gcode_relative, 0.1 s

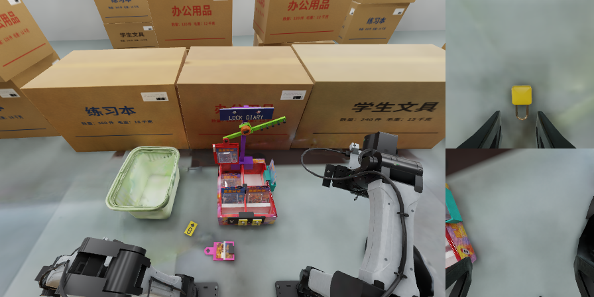R 250 -309 296, 42 -17 -89, -37 -93 0, 97. L 85 483 20, 33 -9 -94, -28 -96 -1, 33. Camera -71 69 822, 68 1 -73, -1 -100 -2

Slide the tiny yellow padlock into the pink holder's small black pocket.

T1 G91 G1 X0.0 Y0.0 Z0.0 A0.0 B0.0 C0.0 S97.7
T2 G91 G1 X0.0 Y0.0 Z0.0 A0.0 B0.0 C0.0 S32.8
